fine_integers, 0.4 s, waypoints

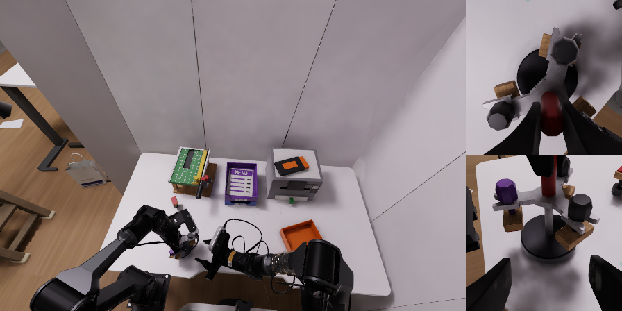R 127 127 99, 26 83 -49, 95 -30 0, 61. L 160 228 138, 10 -13 -99, -82 -58 0, 16. Camera -99 12 972, 62 4 -79, 8 -100 2
12662,12658,9925,-18557,-13512,-10780,6137,15967,22829,13764,27163,-14068,2240,1599

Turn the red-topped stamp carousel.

12670,12663,9932,-18564,-13499,-10772,6202,15867,22880,13710,31050,-2712,2592,1120
